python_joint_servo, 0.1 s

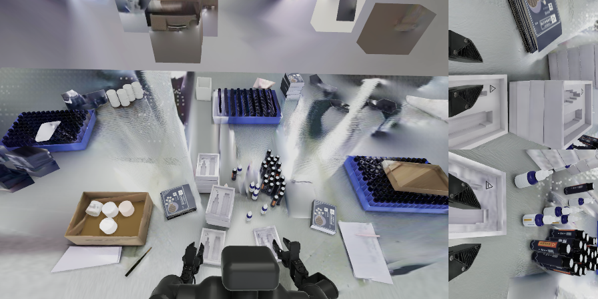R joints 45 -39 -3 -138 -35 27 -14, 341 -244 82, 79 19 -58, 24 -97 0, 48. L joints 54 24 -6 -148 18 30 21, 280 194 99, 82 -6 -57, -8 -100 0, 33. Camera -62 73 1296, 64 2 -77, 7 -100 3
right.servo_j([0.794, -0.673, -0.052, -2.403, -0.620, 0.463, -0.250])
right.gripper.move(0.048)
left.servo_j([0.949, 0.415, -0.107, -2.583, 0.321, 0.524, 0.369])
left.gripper.move(0.033)

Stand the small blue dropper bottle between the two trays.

right.servo_j([0.642, -0.660, 0.020, -2.463, -0.692, 0.657, -0.352])
right.gripper.move(0.053)
left.servo_j([1.139, 0.441, 0.004, -2.683, 0.346, 0.460, 0.341])
left.gripper.move(0.034)
